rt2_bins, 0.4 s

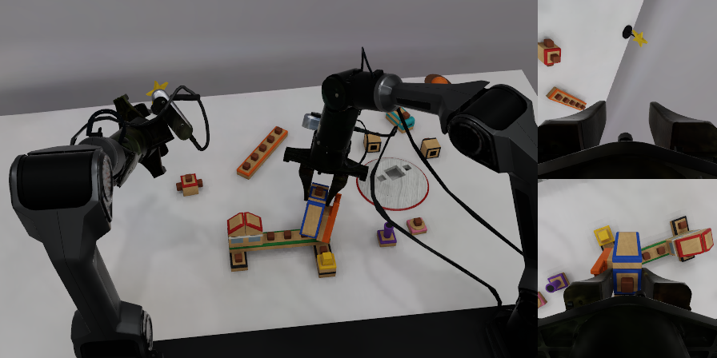R 292 -22 149, -13 16 -98, 33 94 11, 31. L 404 259 237, 84 -19 -50, 54 37 76, 43. Camera -489 151 1047, 68 -7 -73, -11 -99 0

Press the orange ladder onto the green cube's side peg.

0 130 122 123 104 110 175 255 128 128 128 128 128 128 142
